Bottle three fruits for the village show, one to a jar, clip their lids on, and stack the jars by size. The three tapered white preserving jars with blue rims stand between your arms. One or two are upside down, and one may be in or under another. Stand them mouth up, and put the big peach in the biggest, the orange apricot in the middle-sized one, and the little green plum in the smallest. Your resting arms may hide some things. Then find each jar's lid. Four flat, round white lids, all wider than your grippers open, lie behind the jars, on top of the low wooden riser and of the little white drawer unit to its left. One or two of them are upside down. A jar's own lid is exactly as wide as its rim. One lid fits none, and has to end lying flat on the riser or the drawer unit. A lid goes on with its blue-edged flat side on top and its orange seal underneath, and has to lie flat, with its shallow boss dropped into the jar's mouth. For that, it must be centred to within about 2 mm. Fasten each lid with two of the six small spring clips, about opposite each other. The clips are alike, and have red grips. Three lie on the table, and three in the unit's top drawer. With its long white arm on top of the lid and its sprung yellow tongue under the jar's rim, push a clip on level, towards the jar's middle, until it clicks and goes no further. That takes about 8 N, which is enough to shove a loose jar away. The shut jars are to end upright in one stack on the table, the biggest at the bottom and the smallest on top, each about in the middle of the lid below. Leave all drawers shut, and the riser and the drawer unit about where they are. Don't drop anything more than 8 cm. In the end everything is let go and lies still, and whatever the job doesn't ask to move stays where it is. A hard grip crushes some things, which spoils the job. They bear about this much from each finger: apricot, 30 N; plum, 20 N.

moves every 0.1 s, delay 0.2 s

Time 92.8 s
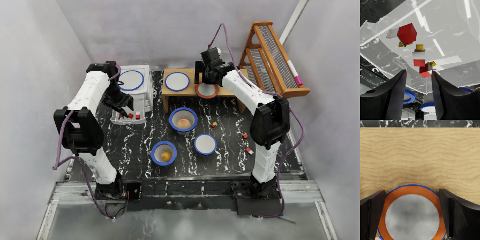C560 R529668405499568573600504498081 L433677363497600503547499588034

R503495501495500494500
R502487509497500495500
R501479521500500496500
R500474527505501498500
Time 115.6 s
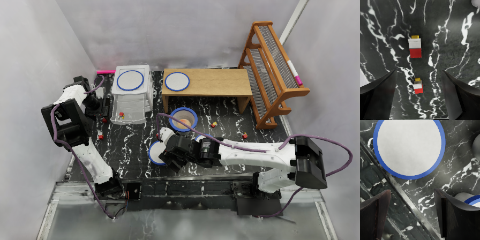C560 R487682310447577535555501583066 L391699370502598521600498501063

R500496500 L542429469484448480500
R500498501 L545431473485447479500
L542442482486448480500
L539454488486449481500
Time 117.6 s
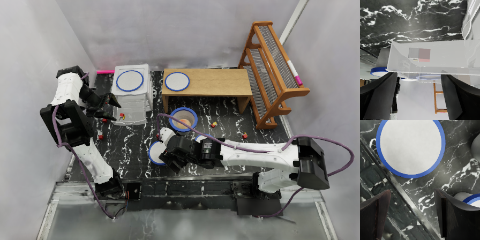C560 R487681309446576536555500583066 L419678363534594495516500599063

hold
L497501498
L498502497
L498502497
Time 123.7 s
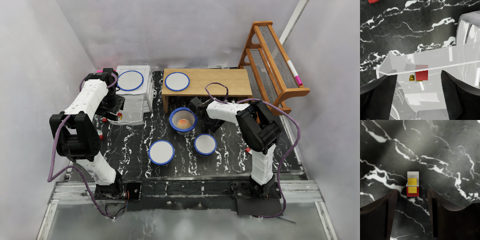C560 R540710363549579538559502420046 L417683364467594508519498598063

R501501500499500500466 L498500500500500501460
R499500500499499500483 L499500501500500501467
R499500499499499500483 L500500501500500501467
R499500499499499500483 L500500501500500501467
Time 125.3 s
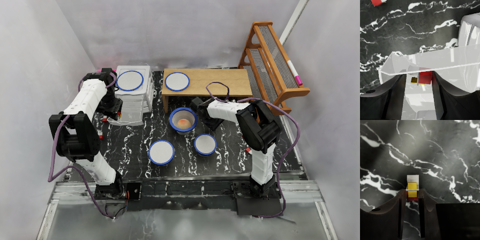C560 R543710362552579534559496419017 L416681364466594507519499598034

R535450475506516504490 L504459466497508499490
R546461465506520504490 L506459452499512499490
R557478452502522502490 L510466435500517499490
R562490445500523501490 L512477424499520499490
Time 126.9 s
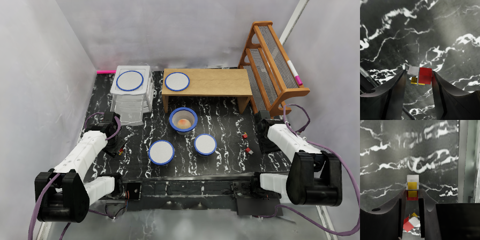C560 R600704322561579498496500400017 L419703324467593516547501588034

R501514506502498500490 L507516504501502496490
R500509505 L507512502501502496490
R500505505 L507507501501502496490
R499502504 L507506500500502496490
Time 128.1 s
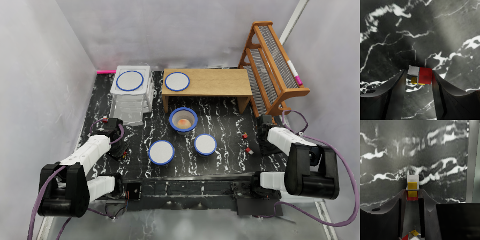C560 R603711322562579498498500400018 L420711325470594518549499587034

hold
hold
R500500500500500500521 L500500500500500500522
R500500500500500500521 L500500500500500500522
R500500500500500500520 L500500500500500500521
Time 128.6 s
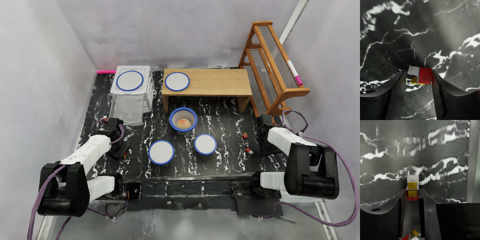C560 R603711323562579499498500400018 L421712325471594518549499587034

hold
hold
R500499499 L500499499
R497493495498501500500 L500493494498499500500
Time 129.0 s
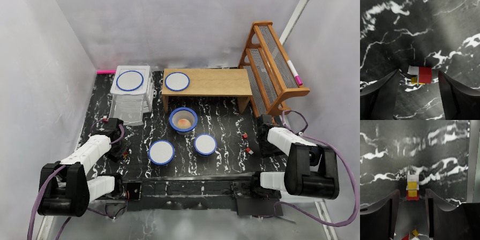C560 R603711323562579499498500400037 L421712325471594518549499587055

R494488490496501500500 L501488489496499500500
R492478493497500500500 L502477485495499501500
R491470500499499500500 L504467485494500501500
R501466495496492501508 L507455488494502494508
R512467483490485501508 L509450488492503487508
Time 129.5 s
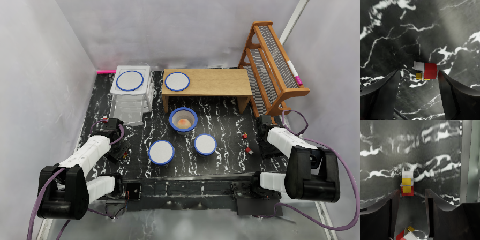C560 R602708321561579497497499400037 L421710322471594516550501586055

R525473469484478502506 L507459482488506475506
R534476463481472502500 L505468476484510466500
R527485470476464502500 L501488473481505463500
R516494479473456502500 L500500475479500463500
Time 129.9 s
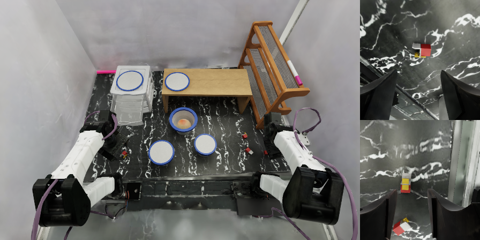C560 R606698318561579502506497400045 L422697322483598513550497586063

R504500492471449502500 L502517498484501471500
R501502499472448502500 L502526520490503479500
R501501502473448502500 L504521532498505488500
R502500504475448501500 L502514537503504494500
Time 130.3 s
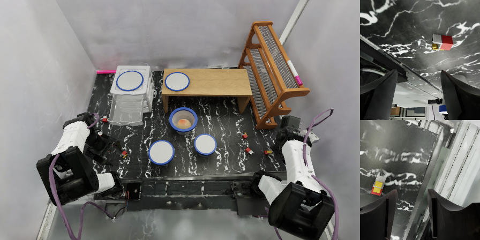C560 R611696310559581504540476412045 L419700315514598489546503589063

R501500506476448501500 L501503529506502497500
R501500506476448501500 L500497520505500498500
R501500507476448501500 L500495511503499498500
R500500507476447502500 L501494508
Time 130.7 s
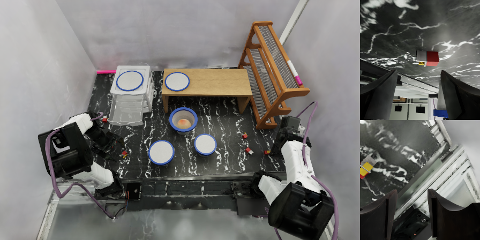C560 R611696309553584510574459447045 L420707322520597486550502587063

R499500507476447502500 L501494507
R498501506475447502500 L501494507
R497501505474447503500 L501495505
R497502503473447503500 L502496501
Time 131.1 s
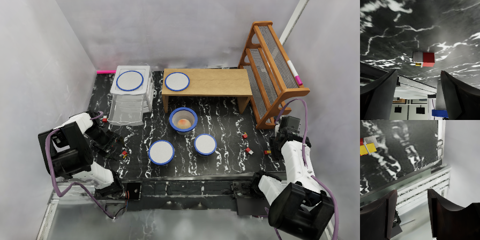C560 R612696310546588514589454495045 L420706324521597488550501587063

R496502503473447503500 L502498497
R496501503474447503500 L502499496
R496500504474447504500 L502499497
R496500503473447504500 L501499498
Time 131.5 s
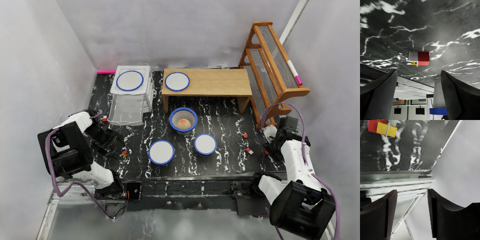C560 R612696310539591512580460545045 L420706325522597489549499587063

R497499505475450504500
R497498507478453503500
R492500512482459504500
R487502516484462504500
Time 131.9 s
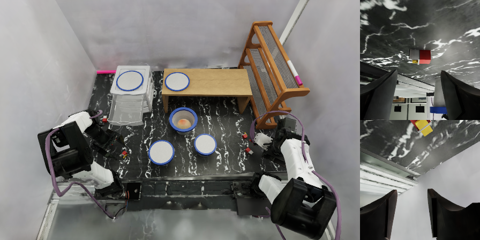C560 R611697309532595505551479583045 L420705325522597488549500587063

R474512531488468504500
R464519543493474504500
R464520542495480504500
R470516535498487503500
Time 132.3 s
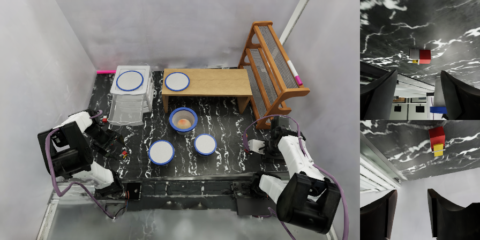C560 R607700313529596500518495598045 L420705325522597488549500587063

R483506525502495502500
R491499519504499502500
R495497514503501502500
R496497510502501502500
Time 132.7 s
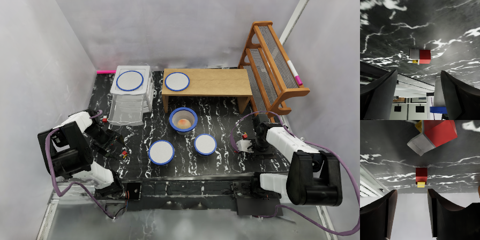C560 R599706320527596498502502600045 L420705325522597488549500587063

R496497509
R496497508
R497497507
R497499504
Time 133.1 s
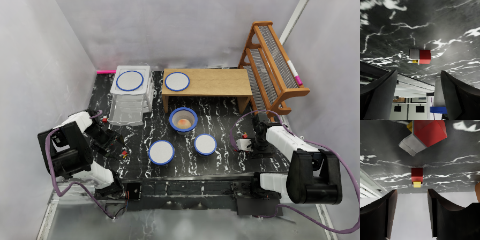C560 R598706322527596499502500600045 L420705325522597488549500587063

R498500501
hold
hold
hold
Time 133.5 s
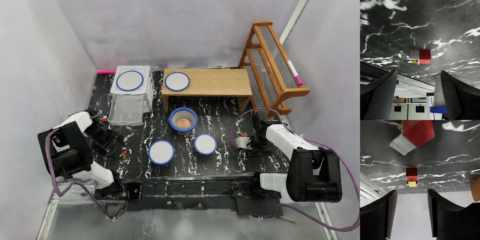C560 R598705324526597500502499600045 L420705325522597488549500587063

hold
R501501500 L499502501501503501491
R502503501501499500500 L499504502501506501491
R503507503 L499509504502508501493
R504510504503499499500 L499513506502509502500
R505515503 L498516506503507502500
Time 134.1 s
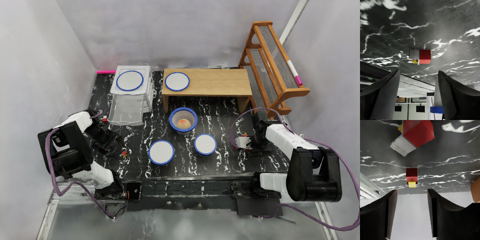C560 R598705324525597500502499600045 L420705325522597487550500586054

R505518500 L498517505503505502500
R505519496499499499500 L498517501502503502500
R506519494498500500500 L500517496501503501500
R506516493 L501515493
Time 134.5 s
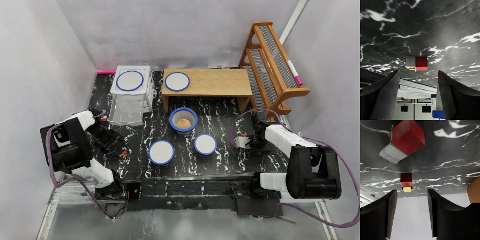C560 R598708326525597503502497600045 L421709327522597487555499584054

R506514491498500500500 L501512493
R504510492 L501509495
R503508493 L501507496
R503507493 L501507495
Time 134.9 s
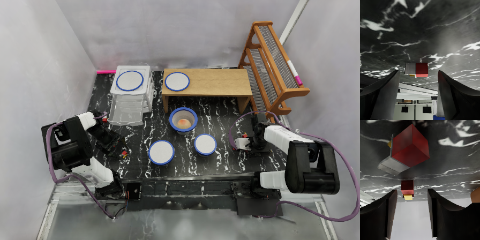C560 R598711325525597502502498600045 L421711326522597487555499583054

R503507493 L500506495
R502507492 L500506494
R503507492 L500505495
R502505492498500500460 L500503497499501501460
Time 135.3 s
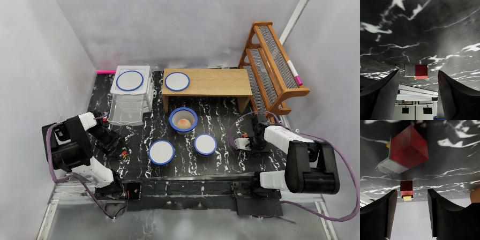C560 R599712325525597502502497600045 L421712326521597488556498583054

R502503496499500500460 L499501500500501501460
R500501500500500499466 L499501500500500500460
R500500500500500500483 L500500500500500500468
R499500500500500500483 L500500500500500500468
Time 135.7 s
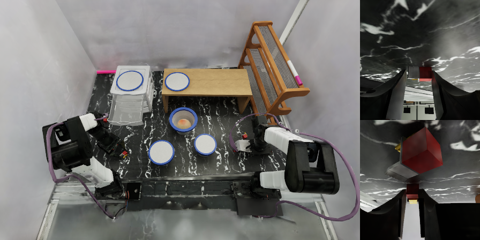C560 R599713323526597500502499600017 L421713325521597487557499582034

R499501499499500500483 L500500500500500500468
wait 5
R500500499
R499493495498500500490 L501492497498500500490
R499487491496500500490 L502485494497500499490
R496477492497501502490 L501476497500501499490
R495467496499502504490 L499467502503503499490
R481465510507507516490 L496466512515511496490
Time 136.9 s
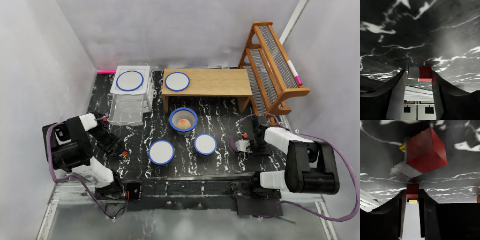C560 R599713322525597498502501600017 L421713324521597485557500582034

R467468517513512527490 L495469517525520493490
R456474517516517538490 L493478519534527490490
R450476517517520544490 L491484523540531489490
R449475519518521546490 L490489526544532493490
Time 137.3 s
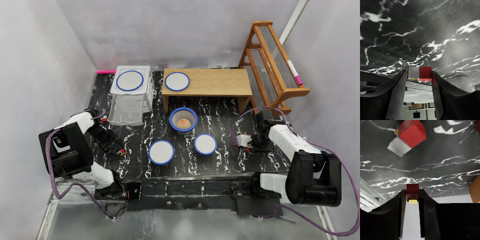C560 R595705325512599505507494600017 L420706326521598495566490575034

R449472523519520546490 L491491526546533496490
R449470527521517546490 L490490527547533501490
R449469531523514547490 L489488529548532504490
R449473535524509548490 L488487530549531509490
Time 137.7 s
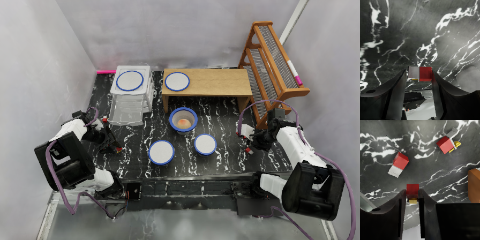C560 R583700328476595521531487594017 L416704330530593521581464547034

R448479534525504550490 L488485531549531512490
R451484535525501549490 L488484530549530516490
R456485538525501547490 L486482531548529519490
R463492532522500540490 L486481530547528522490
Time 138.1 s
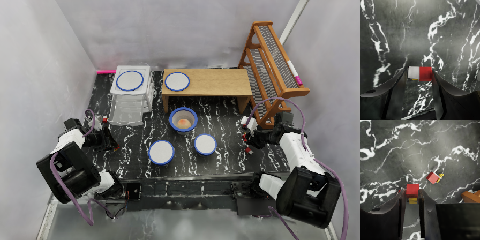C560 R571698335445572542548487587017 L412704334533583546591459509034

R468497526519500534490 L486479530547527525490
R477500518514499524490 L487482526542522524490
R484501513510498517490 L488485523538518522490
R492495513509498510490 L491493518529513515490
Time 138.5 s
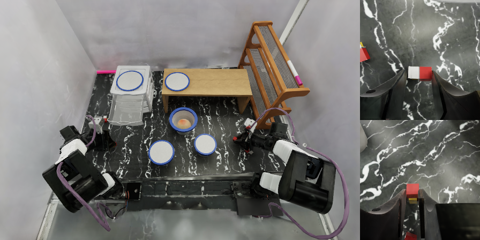C560 R561704339426544551556498583017 L409704338531568566595479476034

R494495510508498506490 L495499515521510509490
R496496505505498504490 L498501512515507504490
R496497503503498503490 L501501510511506501490
R497497502 L501497508509504500490
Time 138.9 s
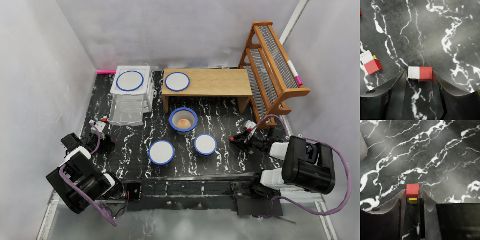C560 R558706341422533553556499583018 L407707339530559575593497464034

R497497501 L502498505506503500490
R498497501 L502498503505502499490
R498497501 L502498502504501499490
R498497501 L502498502503501499490
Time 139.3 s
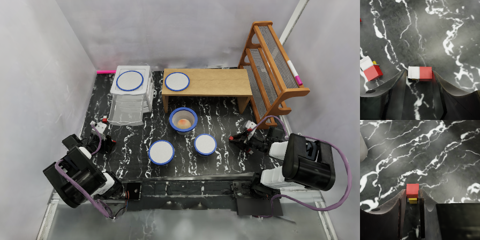C560 R558706341422532553556499583018 L407708341532555577592500461034

R498497501 L502498501
R498497501 L502498501
R498497501 L502498501
R498497501 L502498500
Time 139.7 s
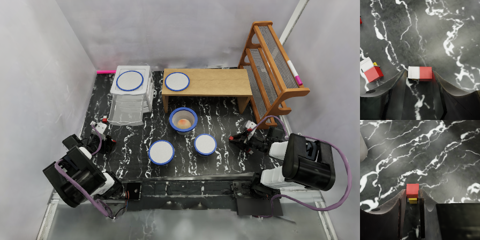C560 R558706341422532553556499583018 L407708341532554578592501461034

R498498501 L502498500
R498498501 L502498500
R499498501 L502498500
R499498501 L502498501
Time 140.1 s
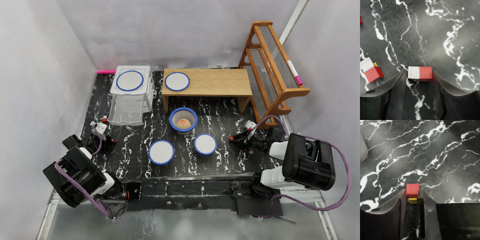C560 R558706341421532553556499583018 L407708341532554578592502461034

R499498501 L502498501
L501498501
L501498501
L501498501
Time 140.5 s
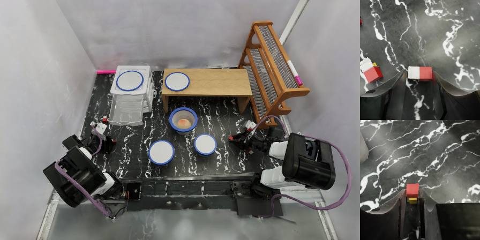C560 R557706341421531553555499583018 L407708341533553578592501461034

hold
hold
R501500500500500500521 L500499500500500500522
R500500500500500500521 L500500500500500500522
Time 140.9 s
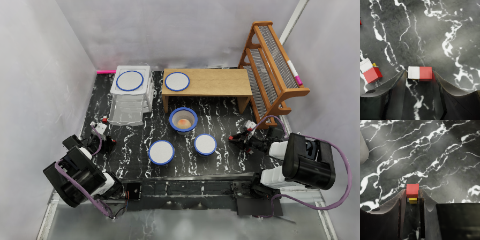C560 R557706341421531553555499583018 L407708341533553578592501460034

R500500500500500500520 L499500500500500500521
hold
L499500500
L499500499
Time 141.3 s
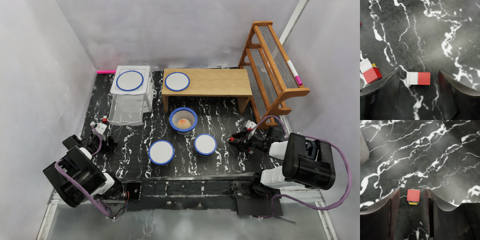C560 R557705341421530553555499584038 L407708341533553578592501460055

R501499496499500500500 L502497494498501498500
R501498492497499501500 L504494488497501497500
R502495488496499501500 L500485487
R504491487497498501500 L494475490500500501500
R508488489498500501500 L495472495498494501500
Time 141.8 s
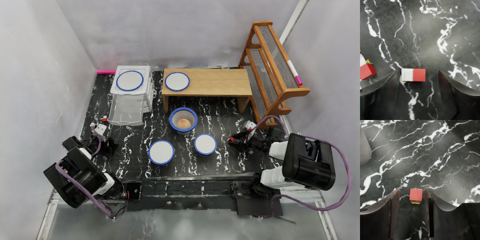C560 R557706340420531551554501584038 L408708339535554577592497461055

R508488490 L501474495494489500500
R506486490497500500500 L512478498487475498500
R505483492497500500500 L517481500480462496500
R496474494490502495525 L525481503478457499460
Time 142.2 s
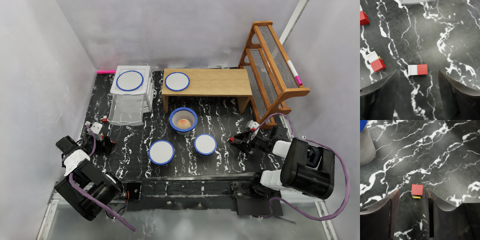C560 R559703338420531551554502584038 L408699337530554579594499465055

R488469494483504491525 L526482502479454501460
R477459495483501481518 L533476509482463503460
R473455496484499475500 L537466518488471505484
R481464494481498470500 L522469525493476505490
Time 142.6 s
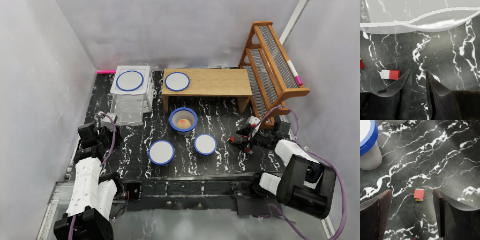C560 R557693338420536548552500585062 L425692339518566573598495481014

R492475491477498466500 L506479529496479505500
R511493493479495458500 L488488533500481505500
R524505496483489452500 L487488538504487505500
R534512497485486448500 L489484548506491504500
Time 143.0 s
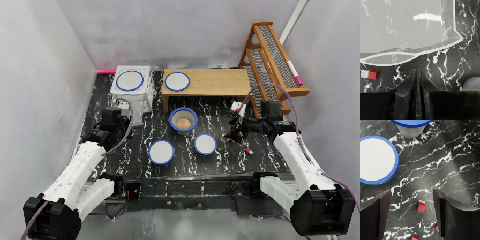C560 R545675340426558535540494592063 L437686344509575565600495492000

R538509498488482447500 L489482557508493504500
R533503506493480449500 L488479565510494503500
R529500514497479452500 L488479568510495503500
R535512512497480456500 L488479568511496504500
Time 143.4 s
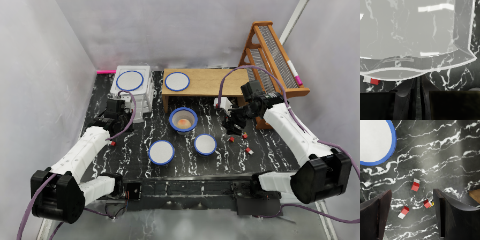C560 R547675342452587515522495597063 L436687352504580560600496498000

R542522509497481459500 L490479569510497504500
R554539512501483464500 L490479562511497504500
R557549518506484468500 L489480557511497504500
R561559512504486472500 L489481546511497505500
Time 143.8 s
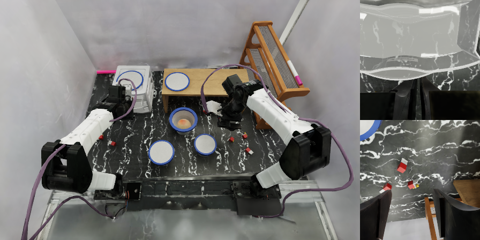C560 R551680347483598506501494600063 L435687367503581559600496501000

R561561510503488474500 L489481540510497505500
R553549506501492479500 L489482534510497505500
R543537501500494482500 L489482530510497505500
R529518503501495487500 L489484524509497505500
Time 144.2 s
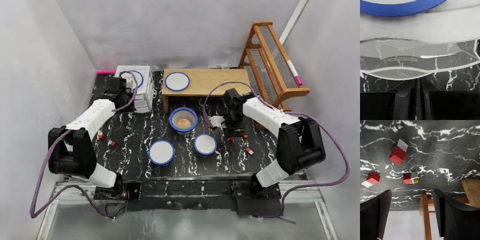C560 R565698346504600503487498599063 L435686376503580560600496501000

R521507503502497490500 L489484522509497505500
R517501503501498492500 L489485521509497505500
R517500500500499492500 L489485520509497505500
R517500497499499492500 L489485520509497505500
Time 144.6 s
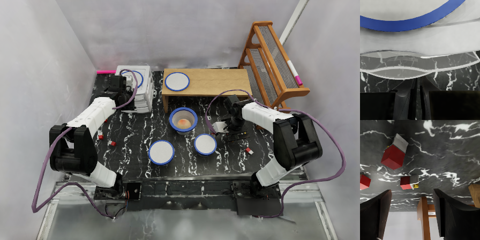C560 R570705347510599504483498598063 L435685378503580561600496501000

R517500496499500492500 L489485520509497505500
R515501496498500493500 L490486518508497504500
R511500496499500495500 L491489514506497504500
R506500497499500497500 L493494508504498503500
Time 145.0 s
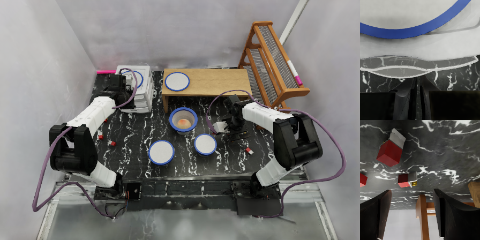C560 R572705348513599505482497598063 L434684380503578563600496500000

R503500497 L496498503502498502500
R501499498
hold
L501501499
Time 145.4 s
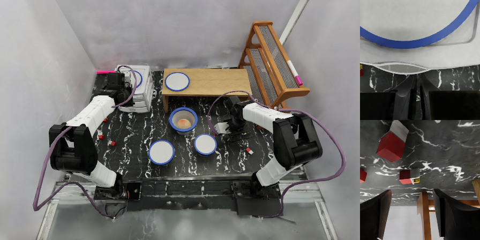C560 R574705347517599505482498598063 L432682383499575566600499502000

L502502498
L502502498
L502502498
L502502498
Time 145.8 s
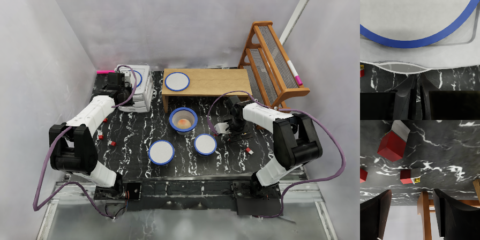C560 R574705347517598504482499598063 L432681383498574567600500503000

L502502498
L502502498
L502502498
L502502498
L502502498
L502502498
L502501498
L501501498
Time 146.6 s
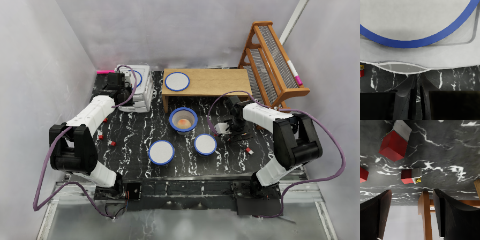C560 R574705347517598504482500598063 L432681383498574567600500503000

L501501498
hold
R499500502501496500500 L500500495
R499501502501493500500 L500499491
R499503503501487500500 L500498483
R498505503502482500500 L501495475
R498508503503483500500 L501492476
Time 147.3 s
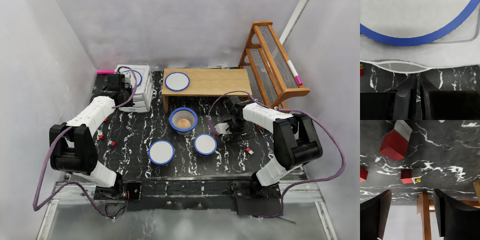C560 R574705347517598504479500598063 L432683382498575566600500503000

R498510504504486501500 L502491480
R498512506504490501500 L501495488
R498514507503494501500 L501501490
R499514506502496500500 L501504492
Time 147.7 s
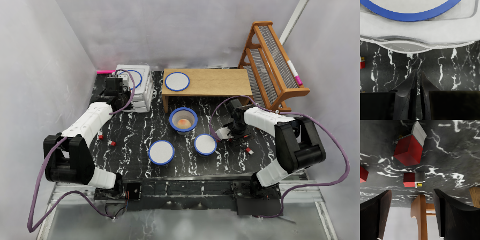C560 R575708345516598506467500594063 L431680377498573569600499504000

R500515504 L501504492
R501515501 L501504492
R501514499498499499500 L501504492
R501511500 L501503493
